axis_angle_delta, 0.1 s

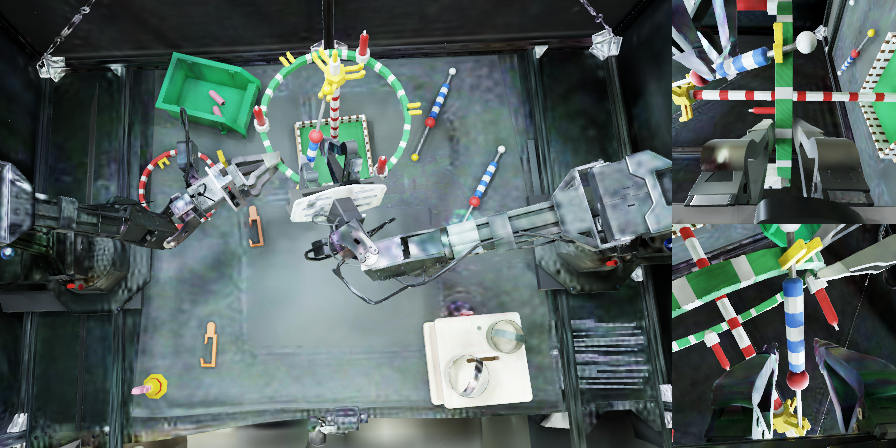R 110 36 264, 84 37 -40, -22 90 38, 28. L 133 104 193, 56 -83 1, -1 -1 -100, 14. Camera -165 19 1052, 21 -1 -98, -4 -100 0

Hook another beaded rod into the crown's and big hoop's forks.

right position: -3.5 -1.6 1.4; rotation: 0.36 0.55 0.75 0.7; gripper: 3.1
left gripper: 0.0
